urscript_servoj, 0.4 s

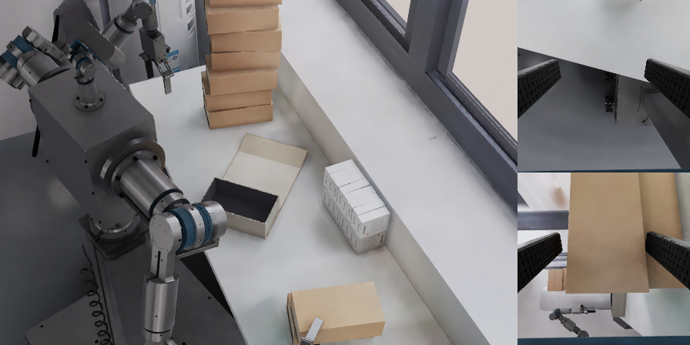R joints 68 -75 -23 -53 111 104 -30, 245 -564 116, 90 44 -1, -1 0 -100, 92. L joints -122 -78 109 -118 -33 140 -37, 414 403 194, 2 -2 -100, 0 -100 2, 92. Camera -545 -1304 1840, 43 53 -73, 78 -63 0
servoj([1.1935, -1.3169, -0.3929, -0.9291, 1.9315, 1.8229, -0.5153]) # right
rq_move(5) # right
servoj([-2.1372, -1.3677, 1.9083, -2.0511, -0.5702, 2.4410, -0.6511]) # left
rq_move(3) # left

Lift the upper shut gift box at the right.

servoj([1.1940, -1.3177, -0.3917, -0.9294, 1.9292, 1.8236, -0.5152]) # right
rq_move(116) # right
